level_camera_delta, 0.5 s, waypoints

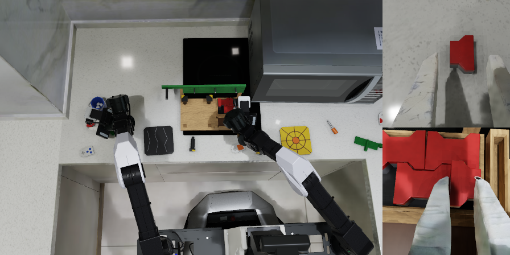R 181 1290 455, -2 63 77, 100 1 1, 21. L -373 1290 402, -80 58 19, 23 0 97, 35. Camera 1336, 0 96 28, 100 0 0

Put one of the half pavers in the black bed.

R500508502499500499479 L500500500500500500499
